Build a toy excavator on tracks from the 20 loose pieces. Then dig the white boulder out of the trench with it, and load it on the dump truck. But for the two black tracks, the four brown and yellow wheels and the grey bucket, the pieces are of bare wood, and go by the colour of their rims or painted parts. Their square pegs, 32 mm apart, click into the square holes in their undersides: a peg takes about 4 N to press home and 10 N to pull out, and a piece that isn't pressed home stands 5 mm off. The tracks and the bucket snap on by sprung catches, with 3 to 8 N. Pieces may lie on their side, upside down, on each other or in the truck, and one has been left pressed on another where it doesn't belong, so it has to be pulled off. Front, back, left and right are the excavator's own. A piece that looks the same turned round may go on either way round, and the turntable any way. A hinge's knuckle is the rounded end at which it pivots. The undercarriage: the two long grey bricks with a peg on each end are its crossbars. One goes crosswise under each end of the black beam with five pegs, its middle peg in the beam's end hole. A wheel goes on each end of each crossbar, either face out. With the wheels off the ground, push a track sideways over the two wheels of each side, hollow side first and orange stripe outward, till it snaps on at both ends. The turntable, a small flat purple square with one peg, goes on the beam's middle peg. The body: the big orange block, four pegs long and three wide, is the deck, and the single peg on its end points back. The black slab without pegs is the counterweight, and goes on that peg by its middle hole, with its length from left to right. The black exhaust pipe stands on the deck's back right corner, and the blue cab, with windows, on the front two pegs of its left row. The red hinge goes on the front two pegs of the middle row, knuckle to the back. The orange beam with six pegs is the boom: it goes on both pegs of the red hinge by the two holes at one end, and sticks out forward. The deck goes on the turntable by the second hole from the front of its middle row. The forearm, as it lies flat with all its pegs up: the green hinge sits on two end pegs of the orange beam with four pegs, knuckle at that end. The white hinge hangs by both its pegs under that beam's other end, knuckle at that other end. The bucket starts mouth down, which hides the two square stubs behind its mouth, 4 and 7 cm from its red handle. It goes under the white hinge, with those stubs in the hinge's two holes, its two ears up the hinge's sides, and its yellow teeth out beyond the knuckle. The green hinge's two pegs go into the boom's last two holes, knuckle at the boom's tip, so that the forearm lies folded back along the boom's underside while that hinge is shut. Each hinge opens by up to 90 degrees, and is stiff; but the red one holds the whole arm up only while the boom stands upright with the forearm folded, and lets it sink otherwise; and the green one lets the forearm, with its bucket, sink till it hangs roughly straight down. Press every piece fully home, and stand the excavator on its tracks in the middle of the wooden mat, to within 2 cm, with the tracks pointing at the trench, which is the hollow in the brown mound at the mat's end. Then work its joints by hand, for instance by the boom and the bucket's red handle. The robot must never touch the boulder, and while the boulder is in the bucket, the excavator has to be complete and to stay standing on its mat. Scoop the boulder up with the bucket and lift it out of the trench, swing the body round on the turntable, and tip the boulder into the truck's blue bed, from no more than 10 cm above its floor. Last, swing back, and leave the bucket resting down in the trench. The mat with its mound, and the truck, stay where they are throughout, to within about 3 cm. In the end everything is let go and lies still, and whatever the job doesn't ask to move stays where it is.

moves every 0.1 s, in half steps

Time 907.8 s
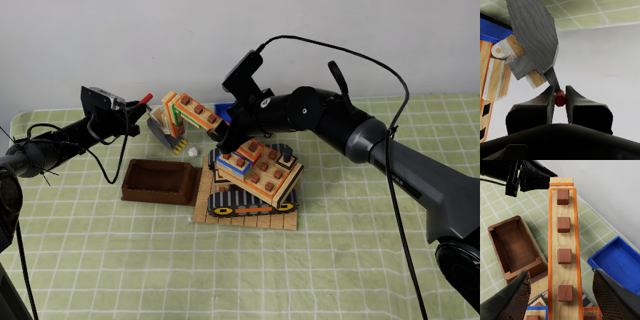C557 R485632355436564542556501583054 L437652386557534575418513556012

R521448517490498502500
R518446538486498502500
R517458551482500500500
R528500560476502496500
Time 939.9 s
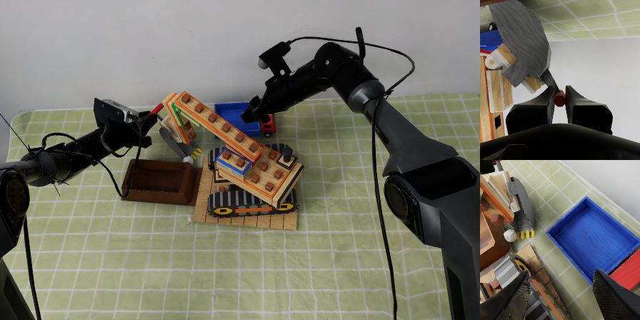C557 R500650377437575521557527577054 L443656382557533575419513557011

L491500491498496496500
L493500490
L494500492499496498500
L496500491
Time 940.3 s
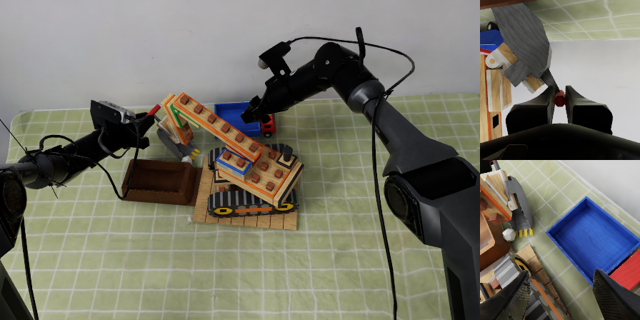C557 R500650377437575521557527577054 L441656381556533576417514555011

L496500491500496500500
L496502491
L496502491
L497502493
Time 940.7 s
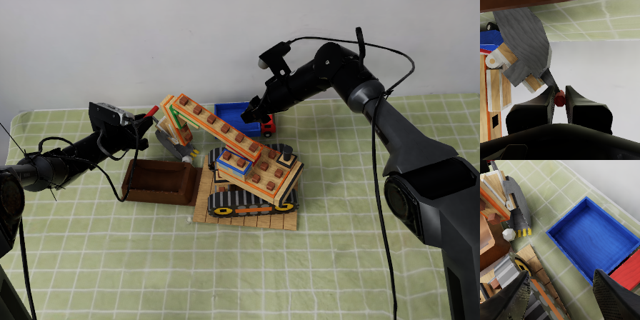C557 R500650377437575521557527577054 L440656380555533577416514553011

L497502493500498500500
L499500494
L500500496
hold
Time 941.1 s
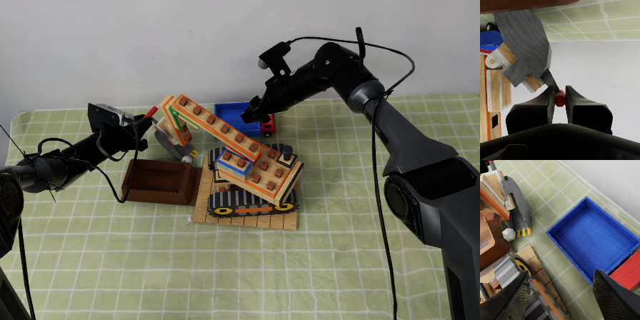C557 R500650377437575521557527577054 L440656380554533577416514552011

hold
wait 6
L501500497
hold
L500502496
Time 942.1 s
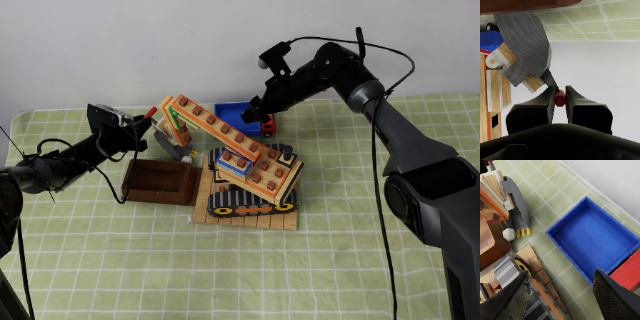C557 R500650377437575521557527577054 L440656379554533578416514552011

L499500494500498500500
L498500492
L498500492499496498500
L498500492
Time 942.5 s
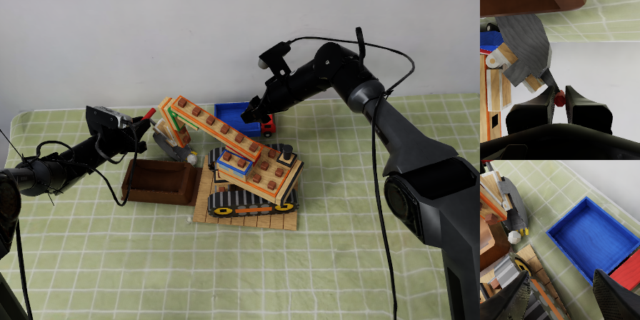C557 R500650377437575521557527577054 L439656378552533579415514551011

L498502492
L498502492500498500500
L498500492
L498500492500496500500
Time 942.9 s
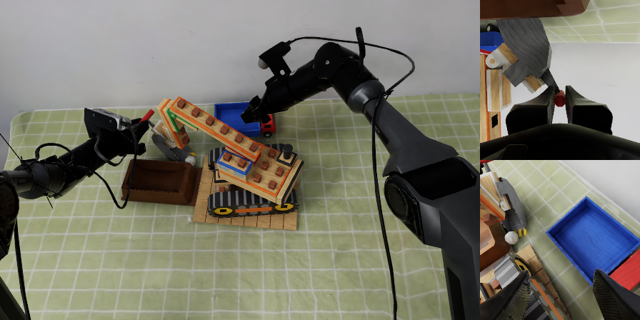C557 R500650377437575521557527577054 L438656377551533579414514549011

L501500493
L501502493
L502500495
L504500498
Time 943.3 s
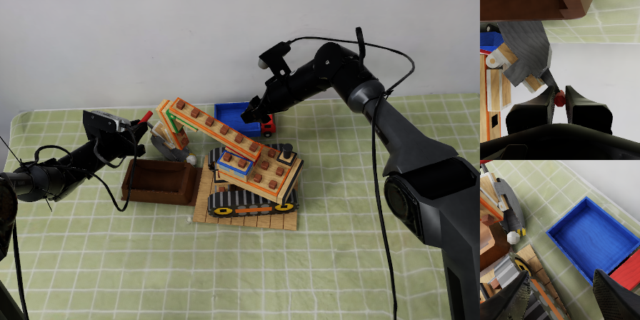C557 R500650377437575521557527577054 L438656376550533580413514548011

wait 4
L501502502
L500502504
L499502512500504500500
L501504517
L504502522500508500500
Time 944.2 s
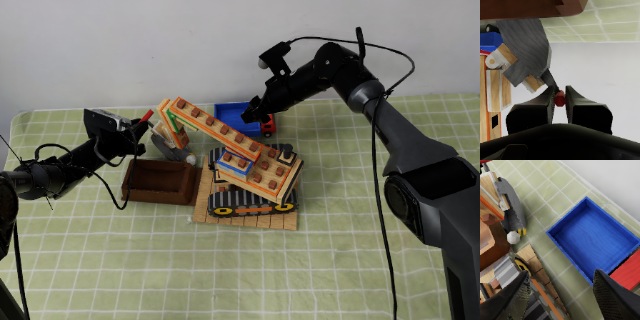C557 R500650377437575521557527577054 L438656377551533579414513550011

L507504525500508500500
L510504526500510500500
L511504528499510498500
L513504527500510500500
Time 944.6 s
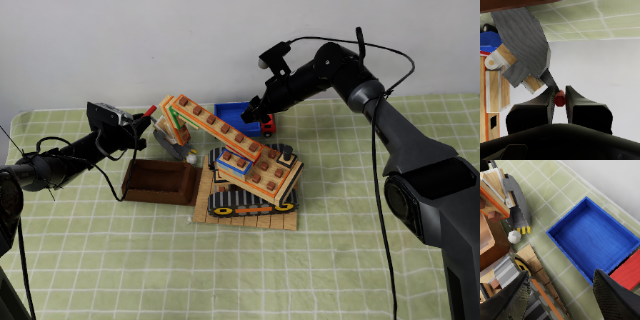C557 R500650377437575521557527577054 L439656381554533577417512554011

L515504526501510502500
L516504525502510504500
L518506525503510505500
L519506522503510505500
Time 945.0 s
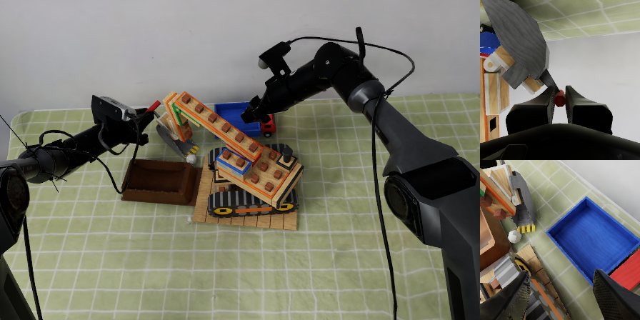C557 R500650377437575521557527577054 L441656385557533575419508558011

L520506519503510505500
L517508517502508504500
L519508507
L520508500
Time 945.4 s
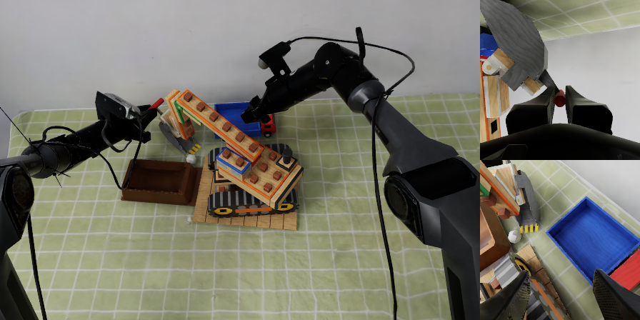C557 R500650377437575521557527577054 L442656387559533574421505561011

L518508496
L522508494
L523508492
L521508493
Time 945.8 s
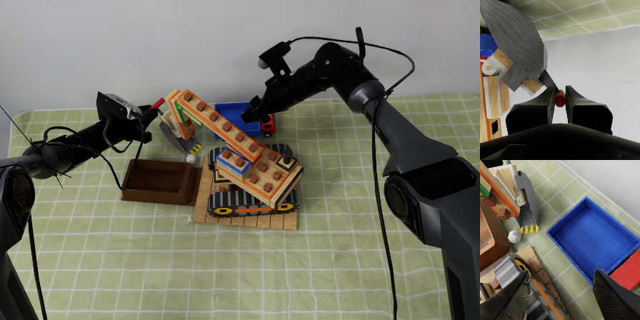C557 R500650377437575521557527577054 L443656386559533574421504561011

L519506493
L518508496
L518508496
L518508496
L518508496
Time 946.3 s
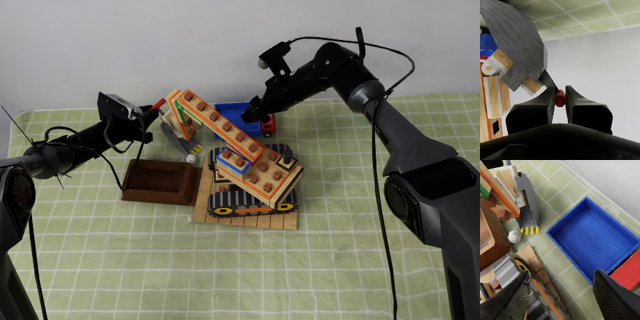C557 R500650377437575521557527577054 L444656386559533574421505561011

L515506495
L509506496
L504506498
L502504499
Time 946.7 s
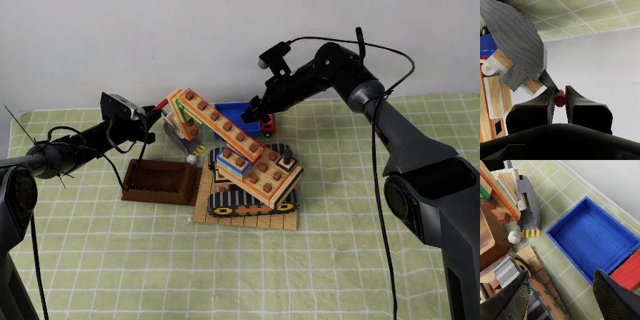C557 R500650377437575521557527577054 L445656386560533573422505562011

L501504497
L501504497
L501504497
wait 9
L502502499
L503504496
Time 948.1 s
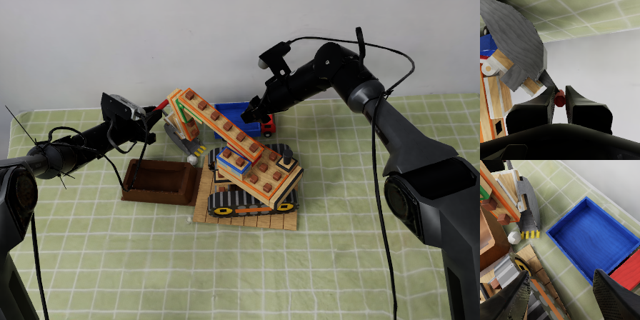C557 R500650377437575521557527577054 L445657386560533573421506562011

L504504494
L500504491499498498500
L499504487496498497500
L496504486496496497500
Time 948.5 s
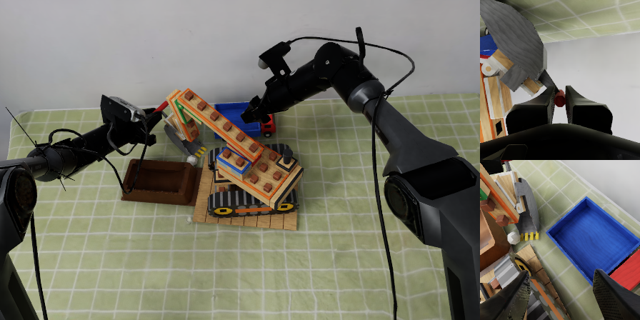C557 R500650377437575521557527577054 L445657384559533574420508560011

L494502487496496497500
L492500488498496496500
L493498490
L492498493499496498500
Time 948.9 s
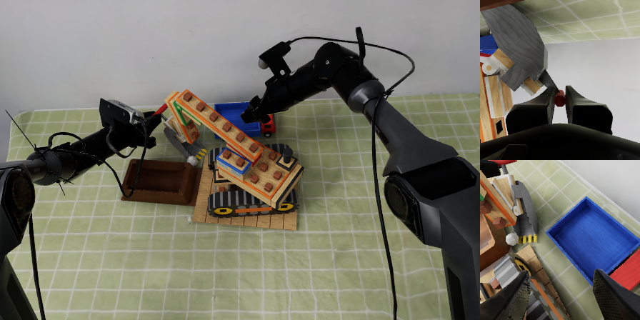C557 R500650377437575521557527577054 L445657383558533574419511558011

L492500493
L491500495
L492500497
L493500499
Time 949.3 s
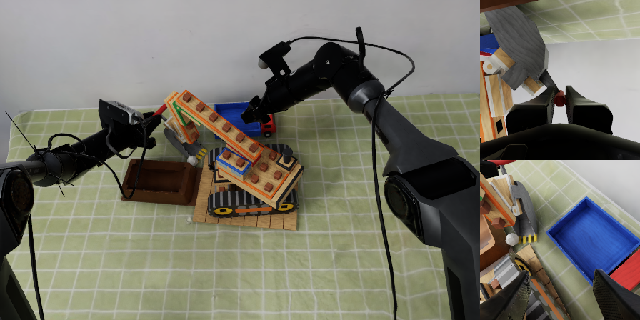C557 R500650377437575521557527577054 L445657382558533575419512557012

L493500499
L493500499
L493500499
L493500499
L495500498
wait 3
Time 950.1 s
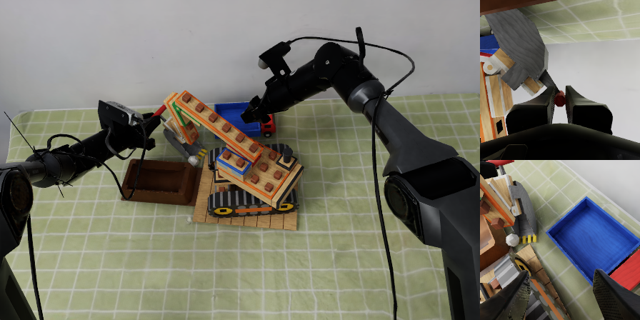C557 R500650377437575521557527577054 L444657382557533575419511557011

hold
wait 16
L498496501
L497496499499500498500
L497496499
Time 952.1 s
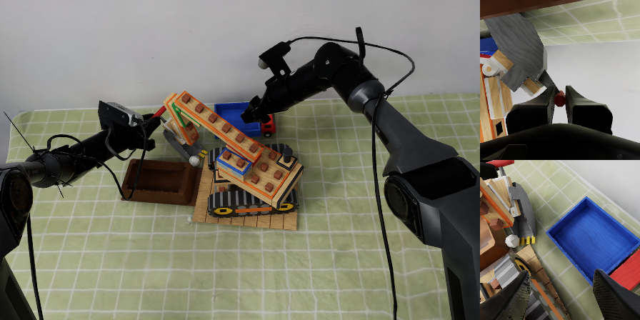C557 R500650377437575521557527577054 L444658381558534574419511558011

L494496496498498496500
L493496494
L492496493498496496500
L492496493498496496500
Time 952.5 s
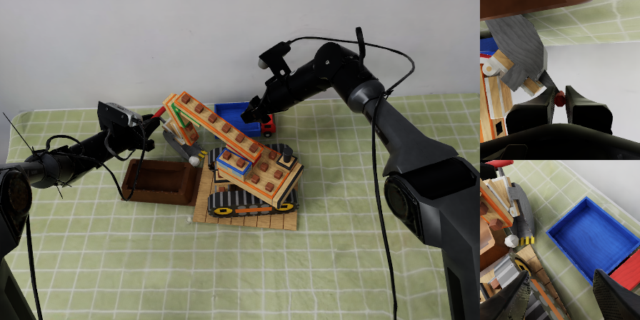C557 R500650377437575521557527577054 L444658381557534574419512557011

L490496493498496496500
L490496493500494496500
L492496493500494496500
L493494494
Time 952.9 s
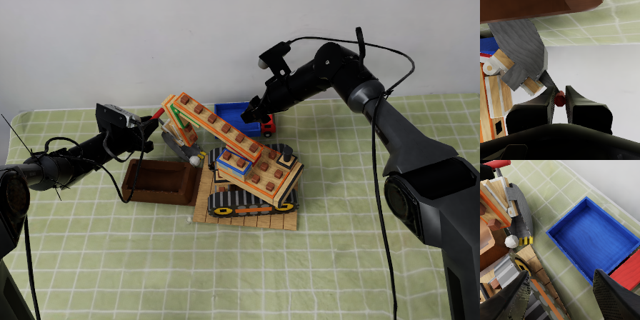C557 R500650377437575521557527577054 L443658380557534575418513556011

L495494498
L495494498
L495494498
L496494500
